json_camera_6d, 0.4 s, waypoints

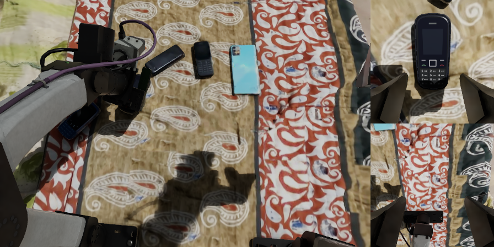R 311 -65 387, 9 -10 99, 99 6 -8, 87. L -147 -70 678, 22 -12 97, 93 33 -17, 77. Camera 646, -4 -35 -94
{"right": {"position": [0.311, -0.065, 0.387], "rotation": [0.055, -0.992, -0.110, 0.995, 0.064, -0.082], "gripper": 0.087}, "left": {"position": [-0.147, -0.070, 0.678], "rotation": [0.304, -0.935, -0.184, 0.927, 0.334, -0.169], "gripper": 0.077}}

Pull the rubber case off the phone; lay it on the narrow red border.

{"right": {"position": [0.311, -0.065, 0.387], "rotation": [0.055, -0.992, -0.109, 0.995, 0.064, -0.082], "gripper": 0.087}, "left": {"position": [-0.147, -0.065, 0.702], "rotation": [0.288, -0.939, -0.188, 0.934, 0.319, -0.161], "gripper": 0.077}}
